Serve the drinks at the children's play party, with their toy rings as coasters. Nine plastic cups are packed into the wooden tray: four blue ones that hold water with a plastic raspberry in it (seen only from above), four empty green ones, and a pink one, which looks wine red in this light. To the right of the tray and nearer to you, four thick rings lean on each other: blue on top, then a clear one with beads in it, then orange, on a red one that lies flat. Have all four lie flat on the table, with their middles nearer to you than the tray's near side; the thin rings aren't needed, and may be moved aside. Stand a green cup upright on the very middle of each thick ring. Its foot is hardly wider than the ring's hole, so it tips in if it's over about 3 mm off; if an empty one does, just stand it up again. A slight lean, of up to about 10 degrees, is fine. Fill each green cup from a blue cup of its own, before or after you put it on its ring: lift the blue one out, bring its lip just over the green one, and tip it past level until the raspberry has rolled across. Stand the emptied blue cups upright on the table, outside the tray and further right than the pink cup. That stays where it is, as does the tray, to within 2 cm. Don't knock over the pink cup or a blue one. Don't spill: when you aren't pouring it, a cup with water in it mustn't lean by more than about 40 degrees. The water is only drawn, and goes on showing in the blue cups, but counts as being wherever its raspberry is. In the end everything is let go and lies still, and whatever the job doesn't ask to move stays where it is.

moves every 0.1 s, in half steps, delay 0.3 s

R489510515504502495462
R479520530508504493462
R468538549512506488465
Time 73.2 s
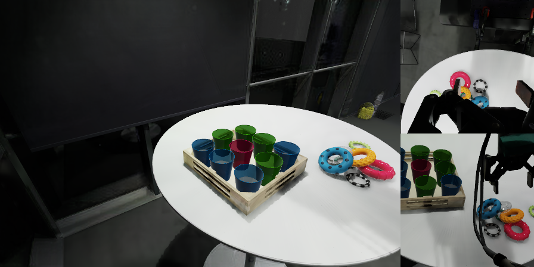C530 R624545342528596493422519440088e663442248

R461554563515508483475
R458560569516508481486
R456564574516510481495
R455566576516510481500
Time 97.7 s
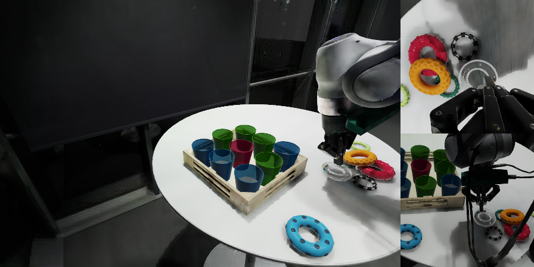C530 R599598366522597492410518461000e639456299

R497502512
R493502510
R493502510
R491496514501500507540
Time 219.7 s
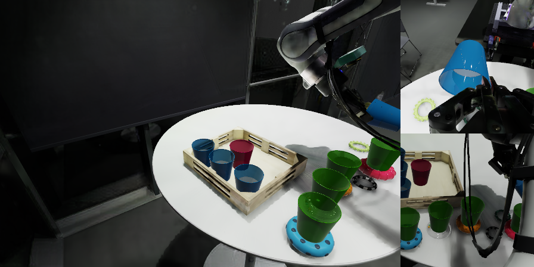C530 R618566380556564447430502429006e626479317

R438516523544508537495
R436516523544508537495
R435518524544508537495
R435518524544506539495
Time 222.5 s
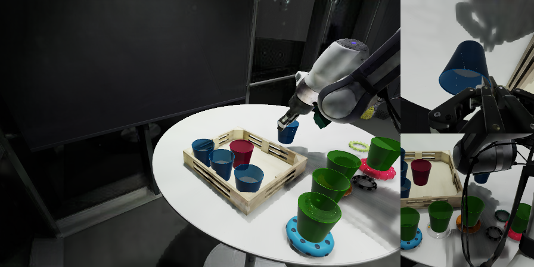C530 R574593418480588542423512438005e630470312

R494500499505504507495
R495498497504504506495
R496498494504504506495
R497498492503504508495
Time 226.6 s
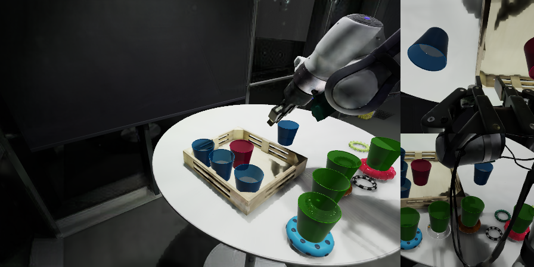C530 R557577401472587542421504439027e630460300

R418516496494502508500
R413518496492500507500
R409518496491500509500
R398516496490502511500
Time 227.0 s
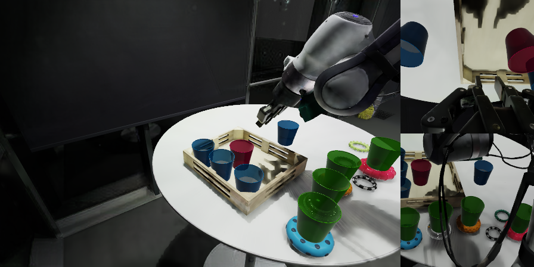C530 R546577398469586540421500439027e627461299

R416516500493502510500
R412520498493502510500
R410522497494502508500
R409520496493502510500
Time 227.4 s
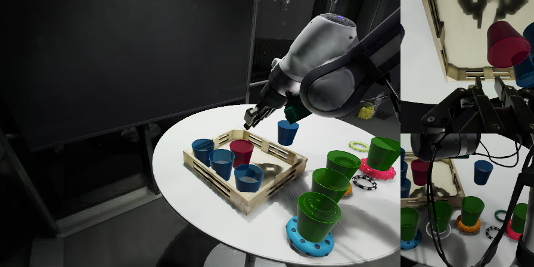C530 R535577394466586538421495439027e623463300

R412520498492502507500
R421522502492502507500
R435522507495502506500
R442522510495500506500
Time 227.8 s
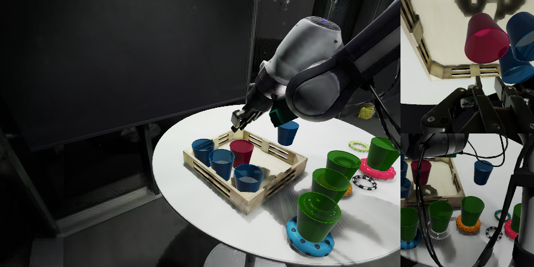C530 R525578391463585536421491439027e619466300

R451522510495500506500
R457522511495502506500
R460520510496502505500
R460518510496502505500
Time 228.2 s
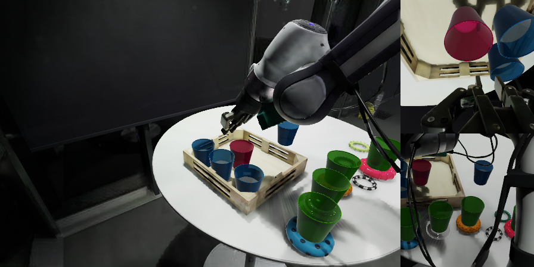C530 R518579390461585535421489439027e616469301

R461518508494502504500
R463518509494502504500
R469518509496502505500
R475516510
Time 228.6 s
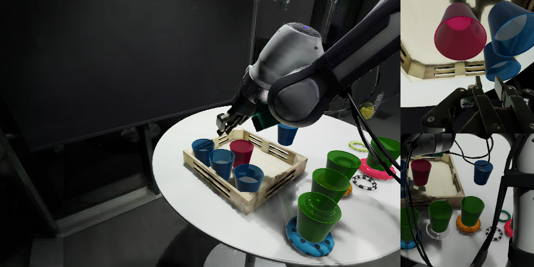C530 R515579390460585535421488439027e615470301

R480516510
R480514510
R481514511
R481514511
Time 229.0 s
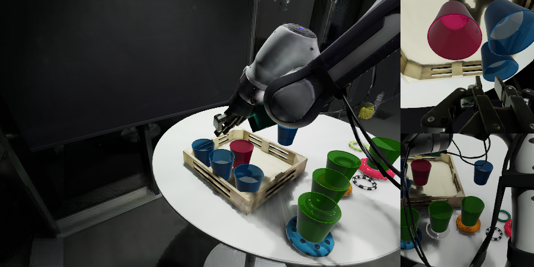C530 R514580390460585534421488440027e614471302

R482514509
R488510507
R493506505
R500500504
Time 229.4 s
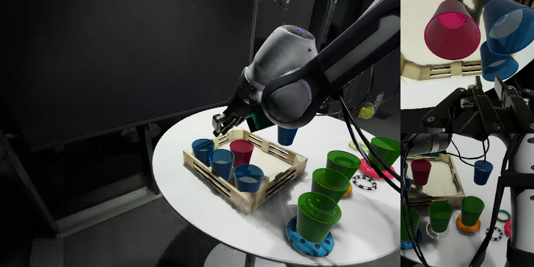C530 R512581390459585534421486441027e613473302

R504498502
R504496500
R504498497
R503498495
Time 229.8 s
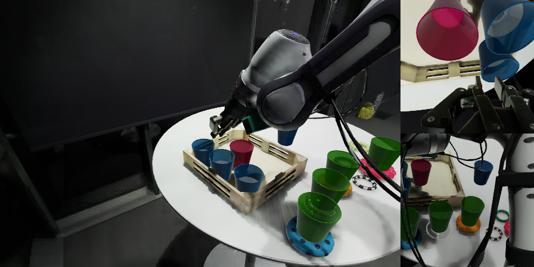C530 R511582392459585534421485441027e612474303

R503498495
R504498495
R504498497
R504498497
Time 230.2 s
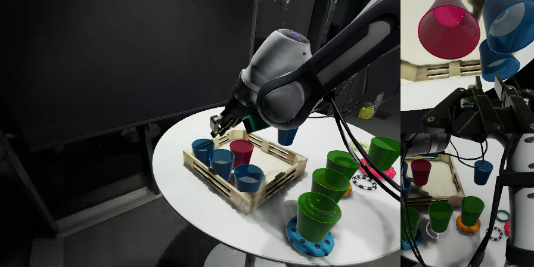C530 R511582391459585533421485440027e612475304

R504498497
R491522509
R479546521
R468560529
R461570535
R459572534
R467556528
R472540522
R479522516
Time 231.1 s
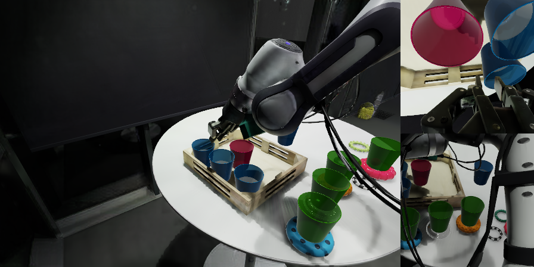C530 R509590394460586532421485441027e610480306

R482510514
R486506511
R487506509
R488508507
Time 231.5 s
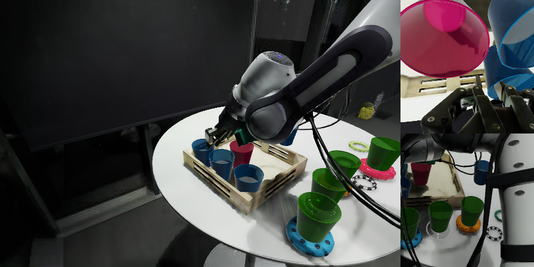C530 R507594395460586532421485441027e608485308

R488508507
R490508506502498501473
R492506507502500501473
R497504507502500501476
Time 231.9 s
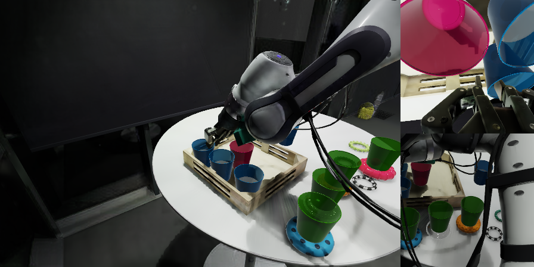C530 R506594395459585532421485440027e608485309

R498500504502500501486
R501500503502500501495
R502500501501500498495
R502500501500500500495
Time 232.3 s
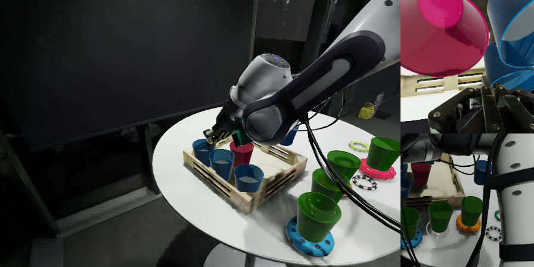C530 R505595396459585533421485440006e607487309

hold
hold
hold
hold
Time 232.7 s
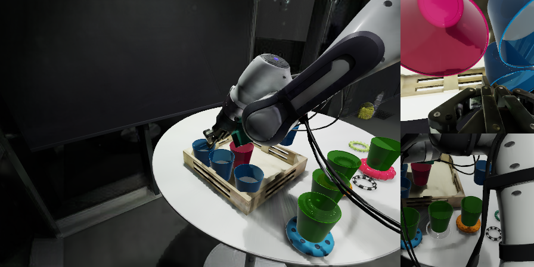C530 R505595396459585533421485440006e607486309

R504484500
R506468496
R510440494
R511412490
R512378488
R518358482
R523388475
R525426472495500496495
R524466469494500495495
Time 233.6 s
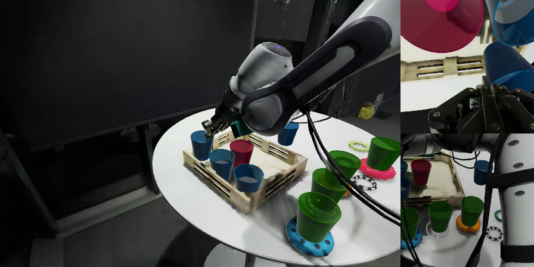C530 R504583399457583535422485440006e609482307

R521492470493500497495
R517498473493500497495
R516494476495500497495
R511486481
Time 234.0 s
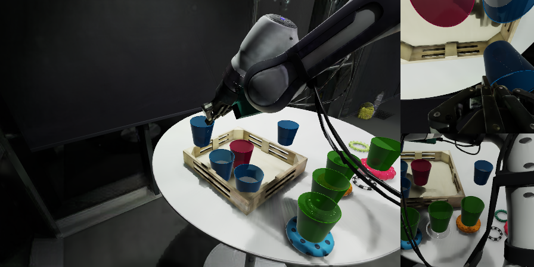C530 R505574398458584535421486440006e611477305

R510484485
R507486490
R504492495
hold
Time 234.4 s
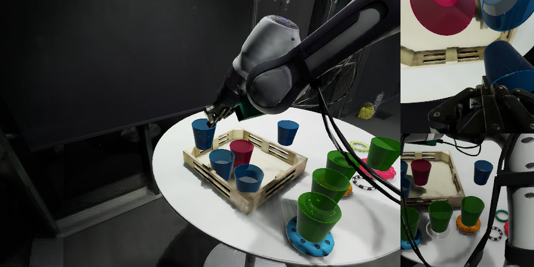C530 R506574396459585534421486440006e612475304

R499506502
R496506503
R496504505
R493502505
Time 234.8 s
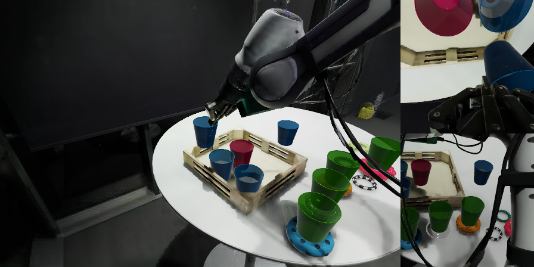C530 R508573395459585533421486440006e613473303

R493502505
R493502505
R493502505
R493502505
R499480502498502499495
R504458497496506498495
R533430478491510496495
R565406458486514493495
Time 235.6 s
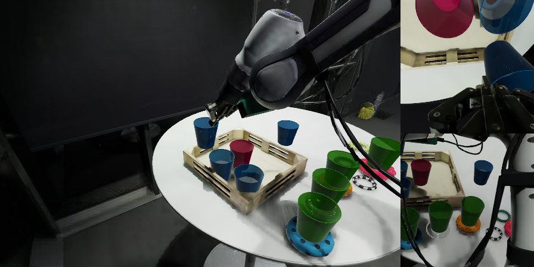C530 R508573395459585533421485440006e613473303

R587408444484514492495
R603422434485514490495
R611442429485514490495
R593466440488510492495
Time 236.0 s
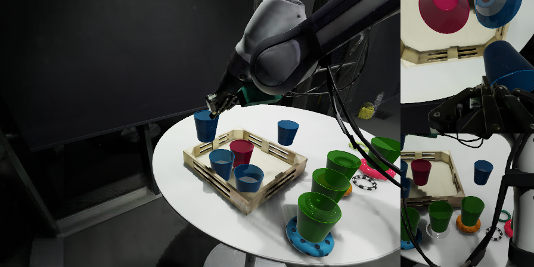C530 R510563393461587531418483445006e617468300

R593478440488510492495
R596482439488510492495
R602480436488512492495
R587480444490510493495
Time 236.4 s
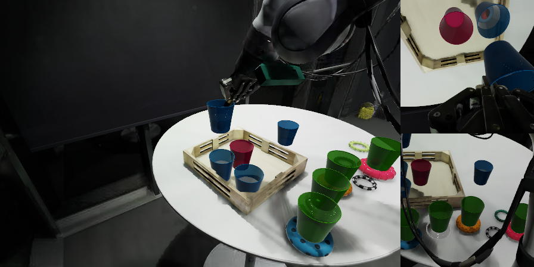C530 R521556387466590527415483450006e624458293

R592480442489510495495
R596480439489512495495
R605482437487512494495
R588484445490510493495
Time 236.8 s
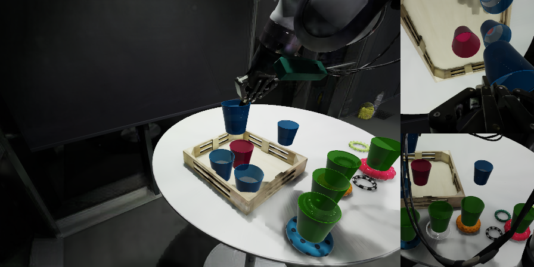C530 R531554380469592524413482455006e630453287

R591486444490510493495
R595488441490512493495
R603490438489514495495
R587490448491512496495
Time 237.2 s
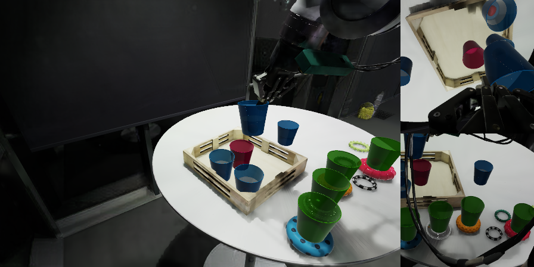C530 R542552374472594521410483460006e636448281

R591490448491512496495
R595490446489512495495
R604492441487512494495
R588492451491510496495
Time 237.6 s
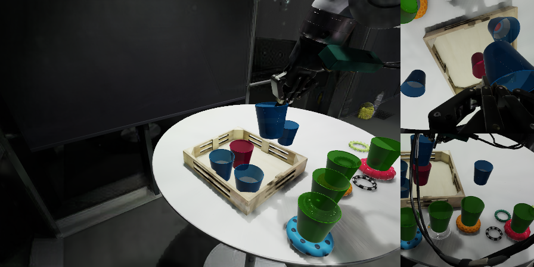C530 R552552368475595517408483465006e642445275

R589494447491510496495
R593496445491512496495
R602500440489512495495
R585498452491512496495
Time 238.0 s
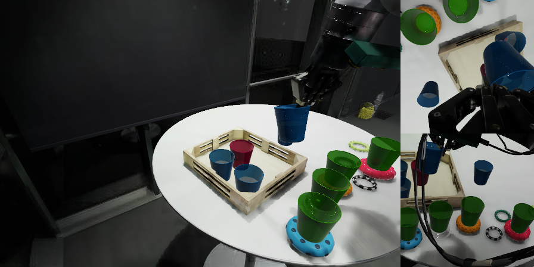C530 R563552362478597514406483470006e648443269

R586500450491512496495
R589502447491512496495
R598506443489514495495
R583502451491512496495
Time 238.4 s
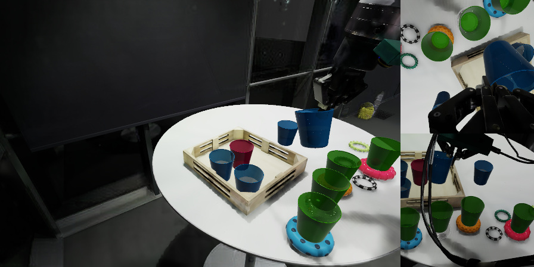C530 R574553356482598510404484475006e653442263

R583506451490512497495
R586510450490512497495
R594516447488514497495
R579512456490512497495
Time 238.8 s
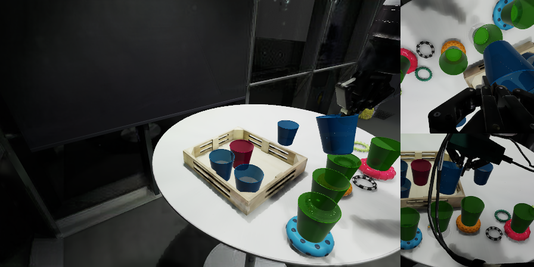C530 R585554351485599506403486480006e658441257

R577522459490512497495
R576534461490512497495
R583548462489514495495
R566538469491510496495
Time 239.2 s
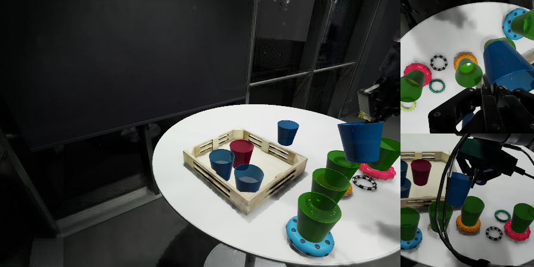C530 R595558346487599501402487486006e661441253

R544550488490508497495
R523560502488504497495
R514562513489502499495
R507556517475502497495
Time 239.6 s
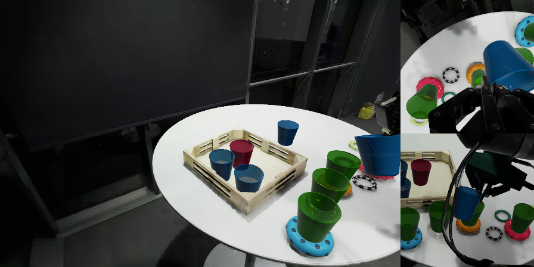C530 R604564342489599496401489493006e662442253

R504544520464500496495
R501528521452500495495
R500520524447498495495
R499514526444498493495
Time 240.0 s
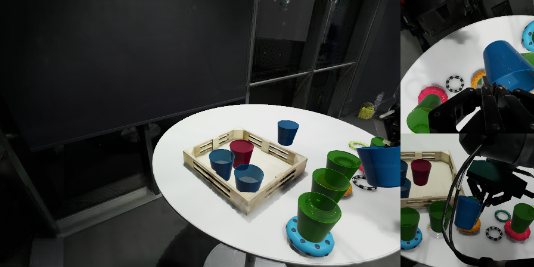C530 R606572341490599487401490495006e658442261

R500514527444498493495
R500512527442498492495
R500512527442498492495
R500510527442498492495
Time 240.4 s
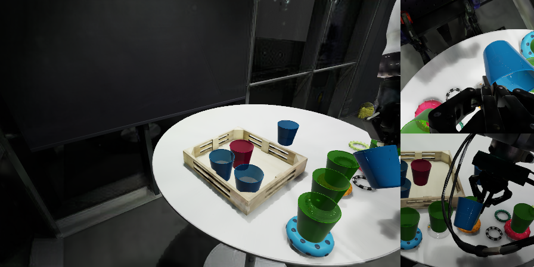C530 R606573342493592462400492498006e651444275

R500508529444500493495
R501508529444500493495
R503506530442500492495
R503502530442500492495
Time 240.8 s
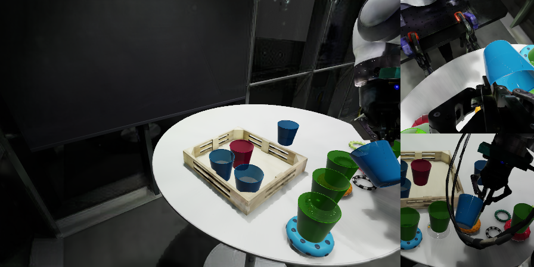C530 R605573343497578438400495499006e643452293

R502502532442500492495
R501500531446498492495
R501500531451498492495
R500500529455500492495
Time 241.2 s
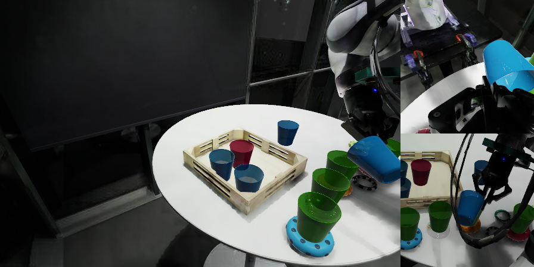C530 R605573345498558418400498501006e638464309

R498496528457500493495
R499496526458500491495
R499494526459500489495
R499496526460500487495
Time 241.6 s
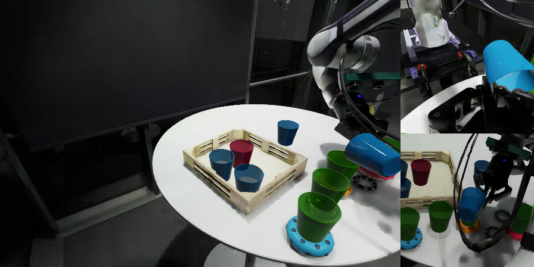C530 R605573347500537407400499500006e635479321

R500498527461500488495
R500502522472500489495
R501504521484500492495
R501500516493500492495
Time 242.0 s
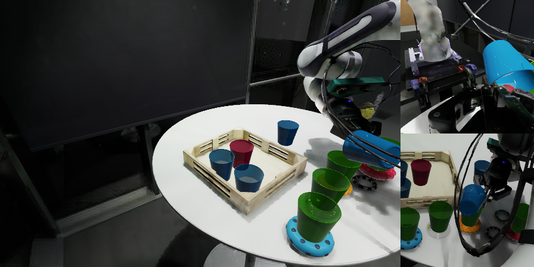C530 R605571349501518402400501499006e634493328

R501494512497500492495
R500488509497500492495
R502488505497500492495
R501494503496502494495
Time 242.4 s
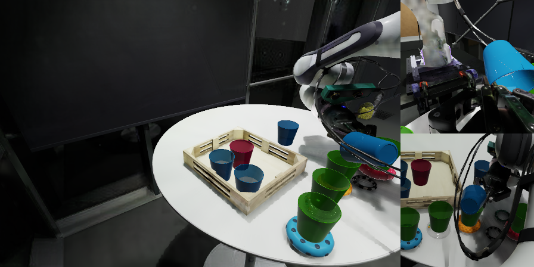C530 R605573351501513401400501499006e635502332

hold
R503504499
R503504499
hold
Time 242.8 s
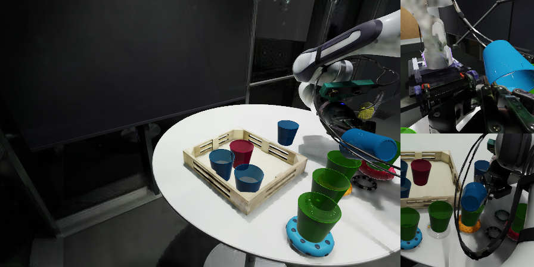C530 R605571352501512401400504499006e635503332

hold
hold
hold
hold
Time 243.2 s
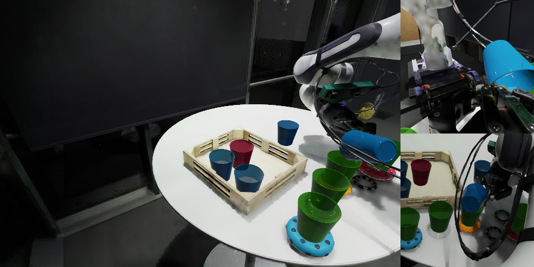C530 R605572352501511401400505500006e635504332

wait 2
R497490507508498502495
R492484516516498503495
R484474539531498506495
R476468555543496507495
R472466568553496510495
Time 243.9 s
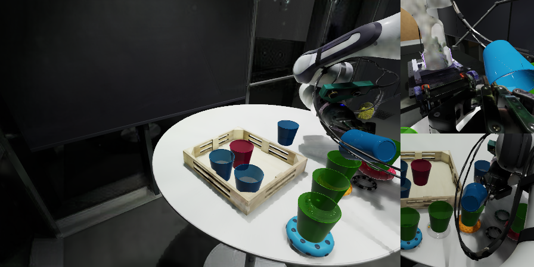C530 R605571352501512401400504500006e635503332

R470468577557494512495
R473474580557492510495
R475480581557490510495
R476488582557490512495
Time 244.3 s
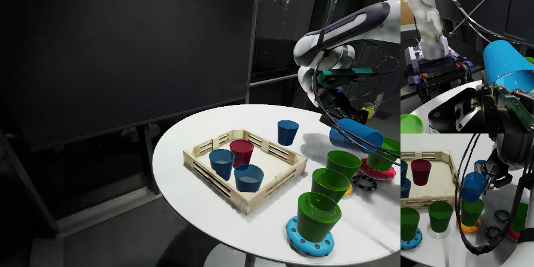C530 R600566361499532405400500501006e635498330

R478492583557490512495
R479492585557490512495
R480492588557490512495
R480492588557488510495
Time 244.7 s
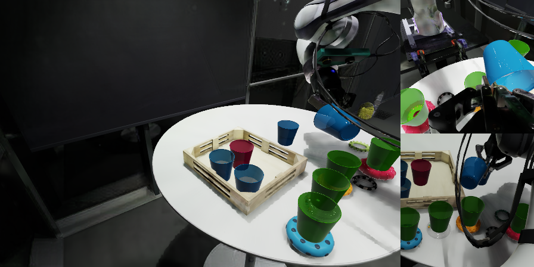C530 R594562373498556417400495500006e634491327

R483494587557488510495
R484496585557488510495
R484496583556488509495
R486498584556488507495
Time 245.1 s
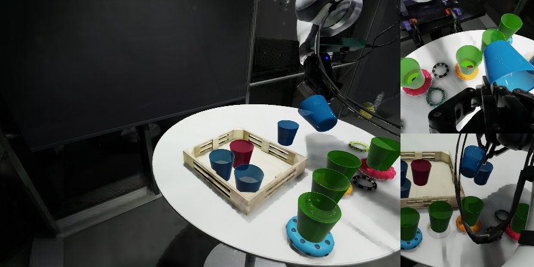C530 R588561388494576435401490497006e633485324

R488498585556488507495
R488502585556488507495
R490502586555486506495
R501502558541486502495
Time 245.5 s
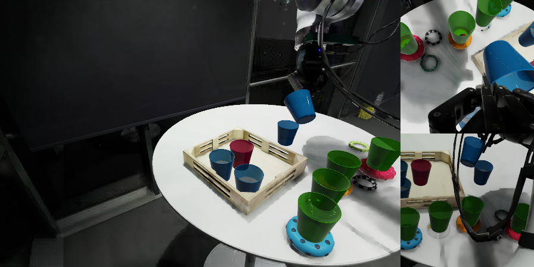C530 R582560402490590458401486493006e632480320

R501504558541488502495
R497506567546488502495
R501504554538488500495
R497508556540486499495
